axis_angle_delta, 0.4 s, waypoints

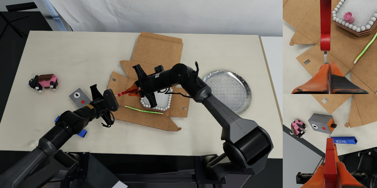R 263 43 241, 1 75 -67, -78 -41 -47, 12. L 251 126 179, 60 -41 -69, -79 -40 -46, 0. Camera -5 -2 885, 37 1 -93, 2 -100 0

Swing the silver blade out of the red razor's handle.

right position: 0.2 -0.1 0.0; rotation: 0.54 0.44 0.72 0.7; gripper: 0.0
left position: 1.1 -0.6 -0.2; rotation: -0.54 -0.13 0.83 0.7
